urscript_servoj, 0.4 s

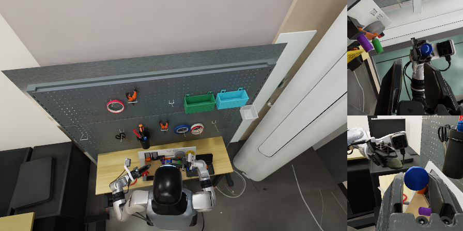R joints -16 -17 6 -10 26 13 70, 232 7 303, 8 99 8, 100 -8 -2, 25. L joints 7 32 30 -12 -76 71 -48, 212 137 269, 54 -84 7, -37 -16 91, 25. Camera -149 -17 1328, 57 2 -82, 4 -100 0
servoj([-0.2863, -0.2994, 0.1122, -0.1768, 0.4507, 0.2345, 1.2270]) # right
rq_move(178) # right
servoj([0.1253, 0.5499, 0.5318, -0.2140, -1.3312, 1.2416, -0.8373]) # left
rq_move(178) # left

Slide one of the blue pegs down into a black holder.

servoj([-0.3798, -0.1784, 0.1755, -0.0617, 0.4521, 0.1145, 1.2552]) # right
rq_move(213) # right
servoj([-0.0979, 0.6215, 0.3058, -0.1143, -1.1834, 1.1277, -1.1843]) # left
rq_move(176) # left
